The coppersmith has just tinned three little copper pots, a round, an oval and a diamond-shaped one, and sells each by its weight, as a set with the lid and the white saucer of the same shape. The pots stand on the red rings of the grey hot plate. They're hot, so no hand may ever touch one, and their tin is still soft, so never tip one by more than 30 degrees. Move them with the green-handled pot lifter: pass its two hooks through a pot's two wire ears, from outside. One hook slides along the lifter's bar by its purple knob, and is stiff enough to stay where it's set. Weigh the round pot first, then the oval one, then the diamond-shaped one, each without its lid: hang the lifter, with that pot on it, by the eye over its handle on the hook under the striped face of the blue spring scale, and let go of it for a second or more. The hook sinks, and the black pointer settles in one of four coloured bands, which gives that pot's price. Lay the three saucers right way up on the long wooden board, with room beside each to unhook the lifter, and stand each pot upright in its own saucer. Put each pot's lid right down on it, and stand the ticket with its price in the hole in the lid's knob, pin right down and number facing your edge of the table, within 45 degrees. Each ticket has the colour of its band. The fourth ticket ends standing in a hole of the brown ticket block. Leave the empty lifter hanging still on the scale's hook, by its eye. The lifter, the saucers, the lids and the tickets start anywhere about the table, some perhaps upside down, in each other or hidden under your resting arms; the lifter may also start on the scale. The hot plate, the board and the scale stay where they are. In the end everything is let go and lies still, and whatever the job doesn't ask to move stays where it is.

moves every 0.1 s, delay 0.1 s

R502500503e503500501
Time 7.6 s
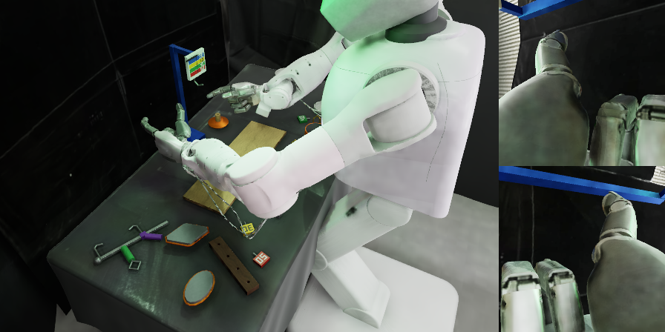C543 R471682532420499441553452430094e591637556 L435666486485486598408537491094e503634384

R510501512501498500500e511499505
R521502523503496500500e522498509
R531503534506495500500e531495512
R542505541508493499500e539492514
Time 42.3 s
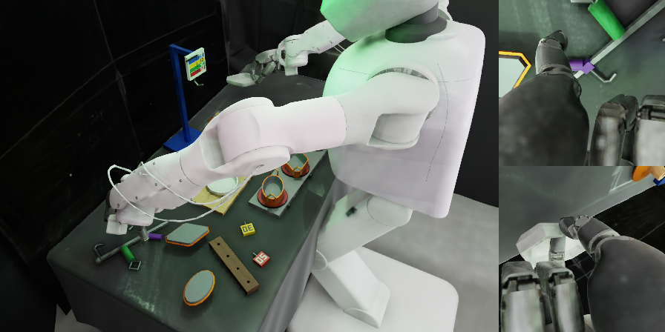C543 R504698591455587479532494406002e608619567 L417699406476595479439502579094e498603380

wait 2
R499501491501497500500e500499500
R497504466503488500500e498497500
R498506437505477500500e497494501
R504507415506470501500e496492501
R514508404505467501500e495490501
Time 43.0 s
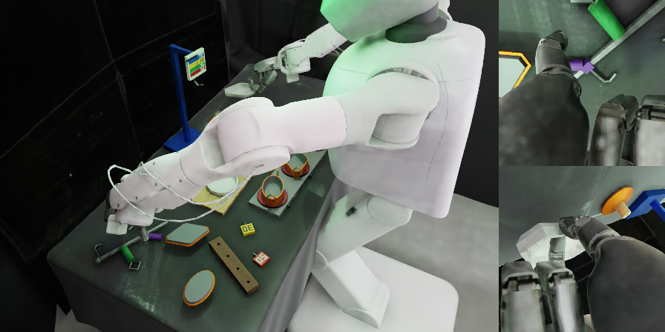C543 R503701570461588473555499416002e607617567 L417699406476595479439502579094e498603380

R525505402503467502500e495490501
R532501411500470503500e497491501
R531499431499476502500e498493501
R521499460499486501500e498495500
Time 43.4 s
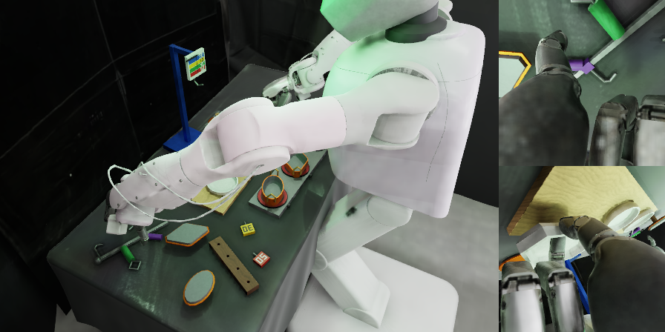C543 R514703530475588461587503451002e606613567 L417699406476595479439502579094e498603380

R507499486500495501500e499498500
R500499498
hold
hold
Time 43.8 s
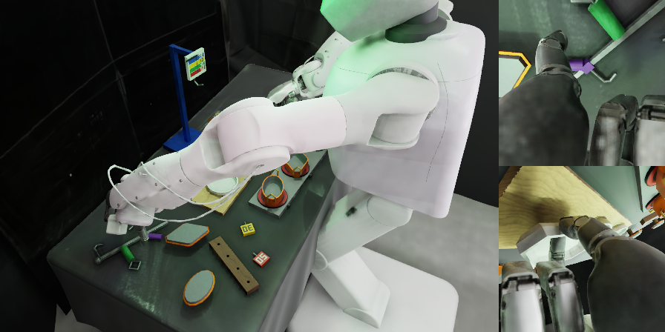C543 R517703523477588458591504459001e605612567 L417699406476595479439502579094e498603380

hold
R500501500
R500503500
R500503500
R500503500499500500500
R500504500
R500504499
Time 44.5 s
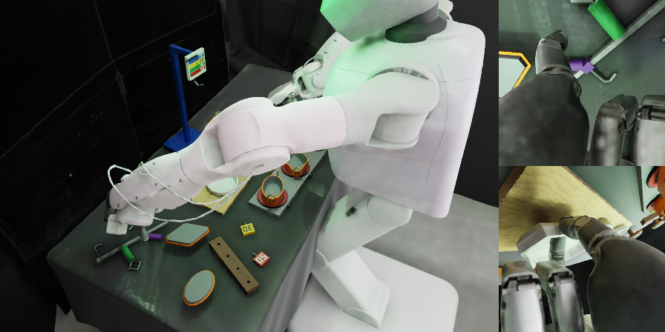C543 R517704523477588458591504458001e605613567 L417699406476595479439502579094e498603380

R500503499
R500503500
R500503500
R500503500
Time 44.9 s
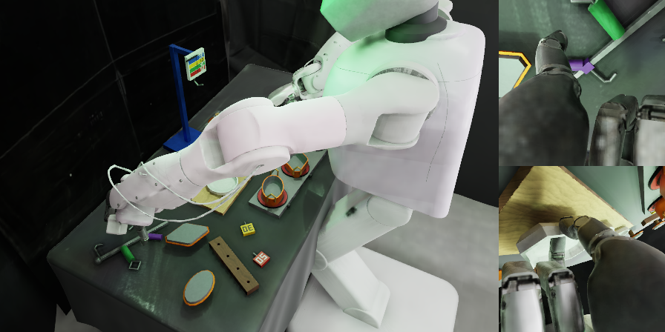C543 R517705523477588458591504458001e604614567 L417699406476595479439502579094e498603380

R500504500499499500500
R500504500
R500503500
R500502499
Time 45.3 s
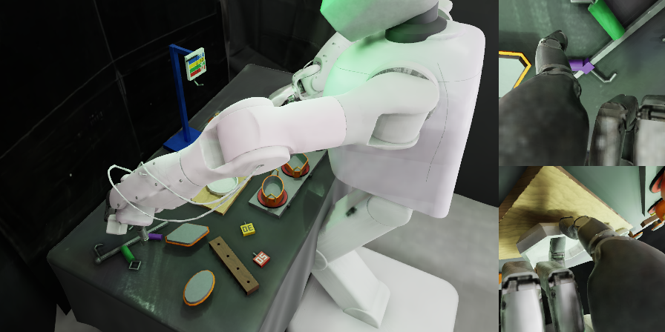C543 R517707523477588457591504459001e603614567 L417699406476595479439502579094e498603380

R500503499
R500504500
R500503500
R500503500
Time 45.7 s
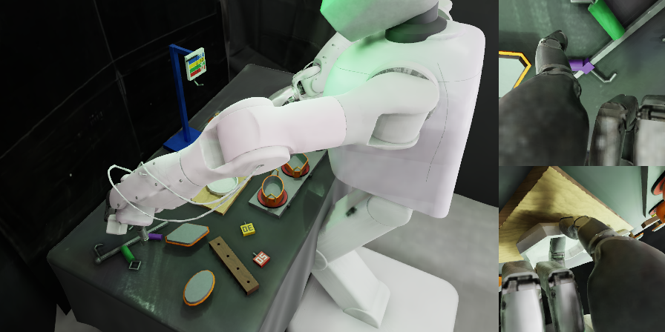C543 R517708523477588457591504459001e603615567 L417699406476595479439502579094e498603380

R500503500
R500502500
R500502500
R500503499
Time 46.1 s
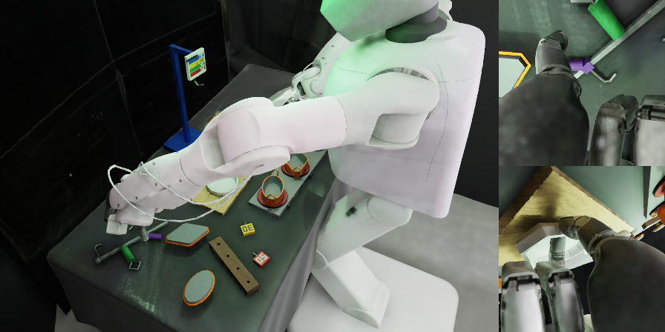C543 R517709523477588457591504459001e602616567 L417699406476595479439502579094e498603380

R500503499
R500502500
R500502500
R500503500
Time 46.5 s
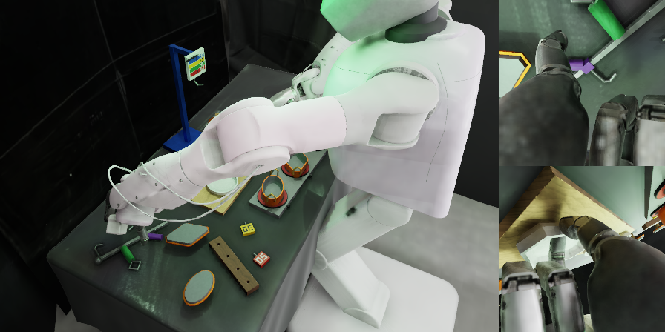C543 R517710523477587457591504459001e602616566 L417699406476595479439502579094e498603380

R500500500
R500500500
hold
hold
